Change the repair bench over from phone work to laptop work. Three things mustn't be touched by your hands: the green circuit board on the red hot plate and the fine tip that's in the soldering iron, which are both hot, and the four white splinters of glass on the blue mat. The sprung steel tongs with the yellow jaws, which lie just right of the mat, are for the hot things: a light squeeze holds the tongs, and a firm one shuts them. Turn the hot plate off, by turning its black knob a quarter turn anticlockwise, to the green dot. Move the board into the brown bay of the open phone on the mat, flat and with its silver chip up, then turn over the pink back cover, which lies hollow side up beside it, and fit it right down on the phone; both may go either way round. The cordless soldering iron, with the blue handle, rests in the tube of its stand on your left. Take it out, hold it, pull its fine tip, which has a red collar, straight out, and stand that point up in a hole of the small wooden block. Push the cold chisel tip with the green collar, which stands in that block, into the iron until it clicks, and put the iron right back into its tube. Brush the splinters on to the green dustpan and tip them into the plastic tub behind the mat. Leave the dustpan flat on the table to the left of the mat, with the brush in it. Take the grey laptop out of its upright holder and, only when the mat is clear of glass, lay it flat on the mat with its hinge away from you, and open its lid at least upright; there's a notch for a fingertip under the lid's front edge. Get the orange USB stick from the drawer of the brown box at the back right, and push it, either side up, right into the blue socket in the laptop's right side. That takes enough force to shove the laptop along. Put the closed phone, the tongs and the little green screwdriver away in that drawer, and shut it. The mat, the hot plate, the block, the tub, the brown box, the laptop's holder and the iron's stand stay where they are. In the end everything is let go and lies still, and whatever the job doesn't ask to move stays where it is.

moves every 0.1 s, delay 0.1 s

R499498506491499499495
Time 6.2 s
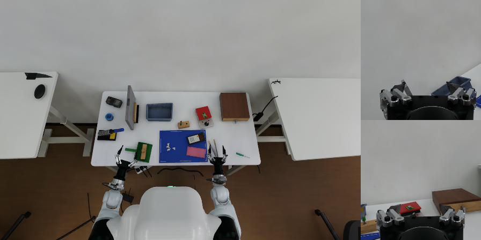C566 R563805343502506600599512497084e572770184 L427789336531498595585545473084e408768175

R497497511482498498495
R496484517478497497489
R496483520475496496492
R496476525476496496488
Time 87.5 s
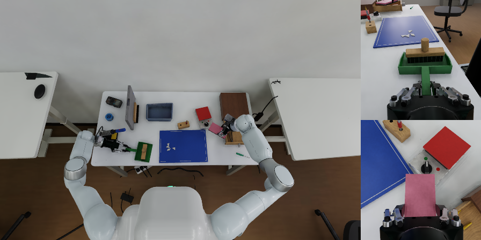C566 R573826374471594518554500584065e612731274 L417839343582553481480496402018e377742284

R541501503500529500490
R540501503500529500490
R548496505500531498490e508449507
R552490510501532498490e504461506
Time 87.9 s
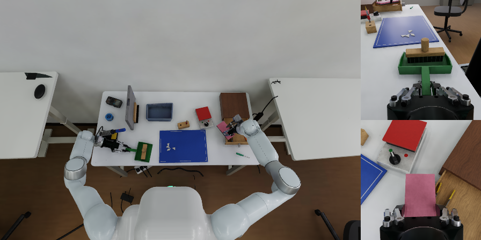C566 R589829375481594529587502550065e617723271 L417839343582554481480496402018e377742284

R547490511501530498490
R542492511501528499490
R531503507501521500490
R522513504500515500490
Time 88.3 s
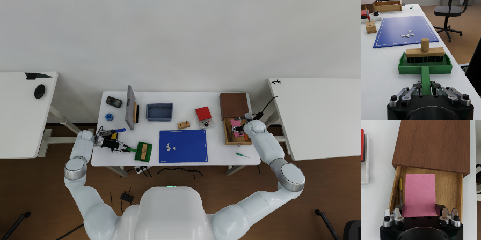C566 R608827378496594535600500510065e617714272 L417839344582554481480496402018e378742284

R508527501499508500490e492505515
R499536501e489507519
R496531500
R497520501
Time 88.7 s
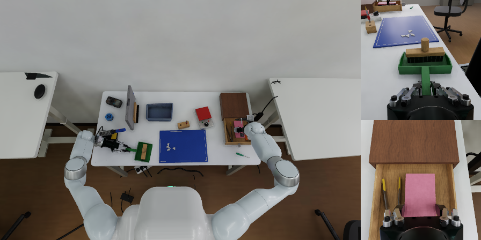C566 R612837378500594535600500499065e615716276 L417839344582554481480496402018e378742284

R497510501
R498504500
R498501501501499500514
R498500501501500500508
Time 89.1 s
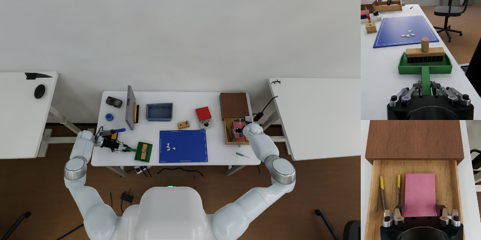C566 R612841378500594535600500500065e613718278 L417839344582554481480496402018e378742284

R498500499500500500506
hold
hold
hold
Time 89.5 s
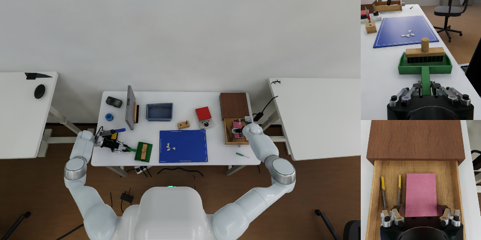C566 R611841378500594535600500500073e614718278 L417839344582554481480496402018e378742284

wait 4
R500489501
R500479501
R501469502
R501465502
R491464492e511478484
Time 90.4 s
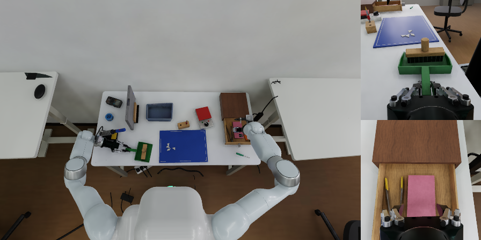C566 R611833378500594534600499500073e616714275 L417839344582554481480496402018e378742284

R480465482e513477477
R467467475501498501500
R460466473502497502500
R449478476504494503500
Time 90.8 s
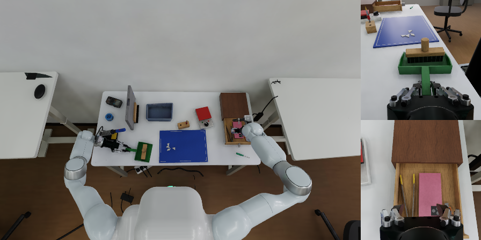C566 R602820370500594535600499501073e620708267 L417839344582554481480496402018e378742284

R442488481506491504500
R437497482506489504494
R436501482506489504494
R435504481506489504493
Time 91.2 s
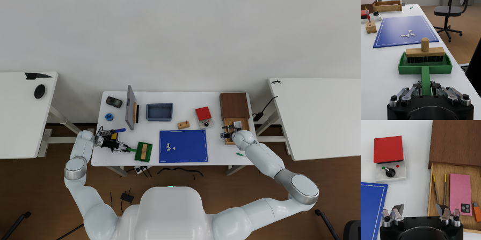C566 R579815363491590543599504513070e623707260 L417839344582554481480496402018e378742284

R435504480505488504500
R434504480505488504495
R433504481506488504500
R432505480505487503494
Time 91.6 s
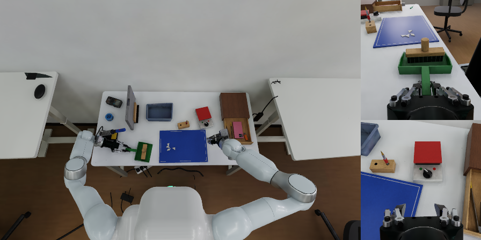C566 R554815358479584549595507529063e622709262 L417839344582554481480496402018e378742284

R432505480505487503500
R430503481506487504495
R431505479505487504500e488520521
R431505479505487504495e486524523
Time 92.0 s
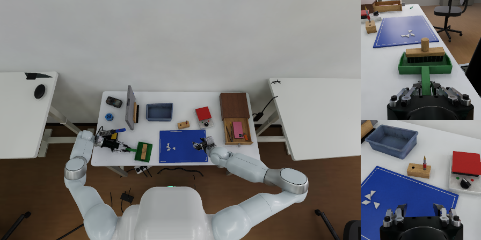C566 R529816352467578553589507545058e619712270 L417839344582554481480496402018e378742284

R430504480505488505500
R430505478505488504495
R429503480505487504500
R428504478505487504495e474530527
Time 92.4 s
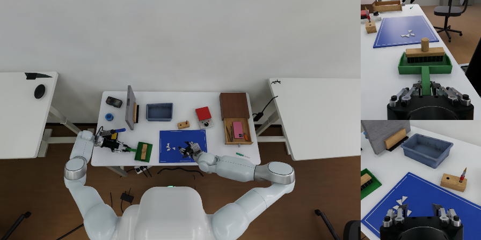C566 R507816347456572554582506558053e613719278 L417839344582554481480496402018e378742284

R430504480506487504500e472533524
R430505479505488504495
R431504480505488504500
R430501481506488504495
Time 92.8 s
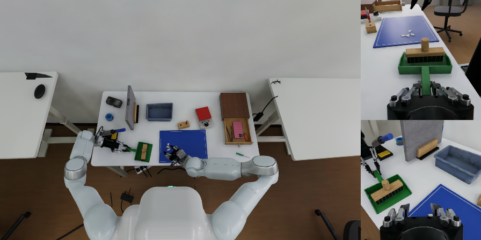C566 R477817339443564551569504572048e601731289 L417839344582554481480496402018e378742284

R433502481506488504500e463530518
R443507486504490503500e467529513
R455512493502494502500
R467518502501497501500
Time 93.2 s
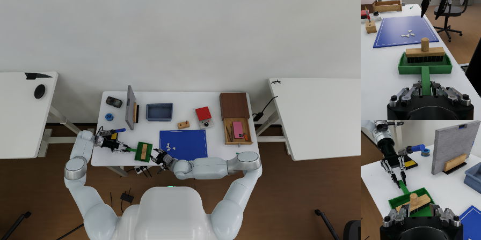C566 R456818334434558547559501581044e589740295 L417839344582554481480496402018e378742284

R473521507
R485515506
R493505501
R497500499
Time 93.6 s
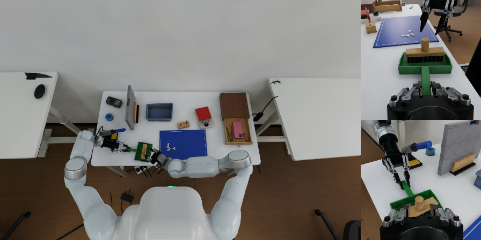C566 R447824336432557546557500582044e580746298 L417839344582554481480496402018e378742284

hold
hold
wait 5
R496505503
R492510506500501500500
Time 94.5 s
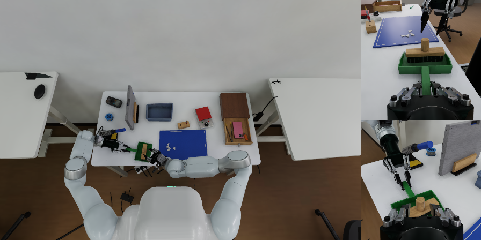C566 R446825336432557546556501583044e579746299 L417839344582554481480496402018e378742284

R491511506
R492509504
R494507503499501500500
R495505503
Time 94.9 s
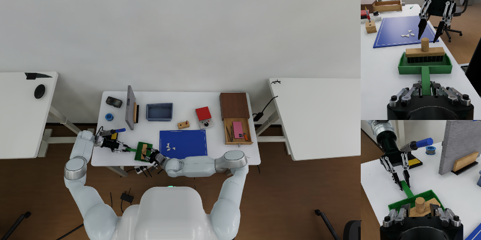C566 R443828339433557547557501582044e576748299 L417839344582554481480496402018e378742284

R495505502
R496506503
R496506503
R496504502
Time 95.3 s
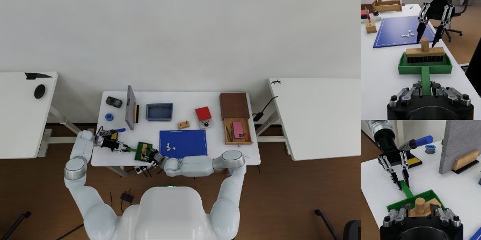C566 R441830340433557547558501582044e573750299 L417839344582554481480496402018e378742284

R498502500500500500460
R499500500500500500460
R500500500500500500468
R500500500500500500480
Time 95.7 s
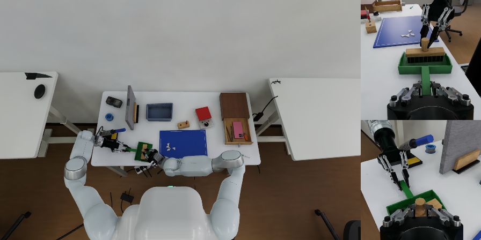C566 R441831340433557547558501582021e573750300 L417839344582554481480496402018e378742284

R500500500500500500480
R500500500500500500480
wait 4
R505487500
R509475500
R520475505 L503495501500499500490
R529485508501499500490 L506489502500498500490
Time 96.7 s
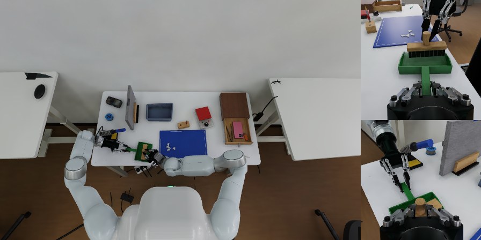C566 R442826339432557546557502582021e576747299 L418839344582554481480496402018e377742284

R546496511501498500490 L516490506500494499490
R558500514501498500490e546482477 L526493512501491499490
R570504517500499498490e550481470 L530496510501491499490e485495485
R574503518500499498490 L529494509501491498490e487499484
